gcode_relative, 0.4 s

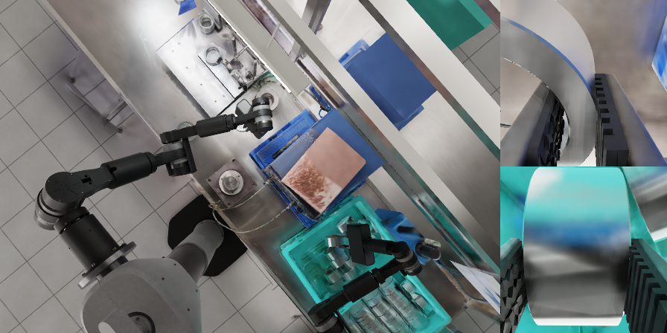R 576 -313 138, -36 21 -91, -53 -85 1, 35. L 582 274 137, -20 0 -98, 2 -100 -1, 12. Camera 447 102 1491, 3 3 -100, 77 -64 0

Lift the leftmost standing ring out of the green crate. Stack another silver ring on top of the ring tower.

T1 G91 G1 X-42.0 Y19.1 Z79.1 A3.3 B-9.3 C8.7 S0.0
T2 G91 G1 X-86.4 Y62.7 Z1.8 A-0.1 B0.5 C12.2 S0.0
